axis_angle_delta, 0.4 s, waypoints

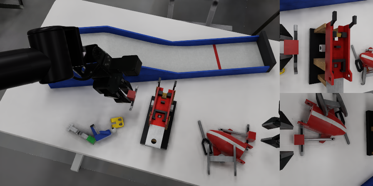R 518 -261 68, -3 48 -88, 100 8 0, 40. L 486 167 92, 5 -50 -87, -99 -10 0, 24. Camera 151 7 853, 42 15 -90, 33 -94 0

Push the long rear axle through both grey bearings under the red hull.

right position: -0.3 2.2 -3.6; rotation: 0.72 0.17 0.67 1.0; gripper: 4.2
left position: 0.0 0.0 0.0; rotation: -0.66 0.06 -0.75 0.2; gripper: 0.0
